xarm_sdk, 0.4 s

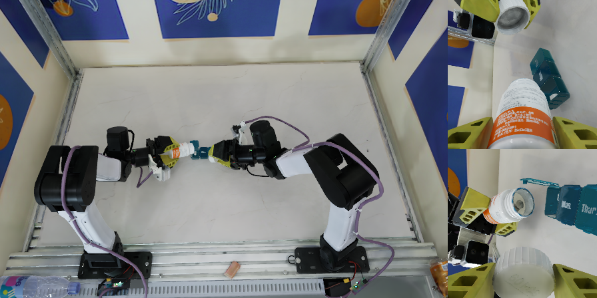R 305 22 86, 18 91 -36, 9 -38 -92, 40. L 330 142 77, 32 -91 -28, -41 14 -90, 42. Camera -178 -11 956, 50 0 -86, -2 -100 -2
right.set_servo_cartesian([304.7, 21.6, 85.5, -111.6, -8.7, -8.0])
right.set_gripper_position(370)
left.set_servo_cartesian([330.1, 141.8, 77.0, -107.4, -19.2, -154.8])
left.set_gripper_position(388)

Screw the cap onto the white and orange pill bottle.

right.set_servo_cartesian([305.3, 10.4, 95.1, -110.7, -23.4, -6.9])
right.set_gripper_position(0)
left.set_servo_cartesian([319.5, 130.0, 97.8, -97.4, -22.6, -159.4])
left.set_gripper_position(0)
